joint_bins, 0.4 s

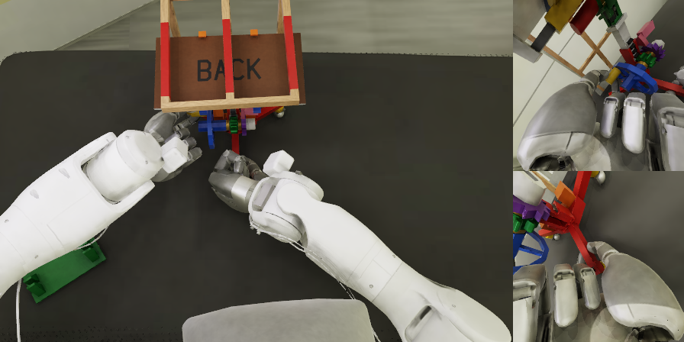R joints 47 -11 26 73 132 -11 29, 521 84 40, 86 7 -51, 8 -100 1, 12, tips -45 -81 193, -43 -98 193, -28 -73 100, -8 -77 94, 10 -85 84. L joints 81 -52 -5 90 57 -39 -8, 575 158 150, 74 -66 -12, -18 -1 -98, 13, tips -45 82 191, -45 104 190, -28 77 99, -7 79 94, 11 85 83. Camera 170 35 1015, 32 1 -95, 2 -100 0

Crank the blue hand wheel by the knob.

128 128 128 128 128 128 128 0 128 128 128 128 128 128 128 128 128 128 128 128 128 128 128 127 121 129 139 130 125 133 0 128 128 128 128 128 128 128 128 128 128 128 128 128 128 128
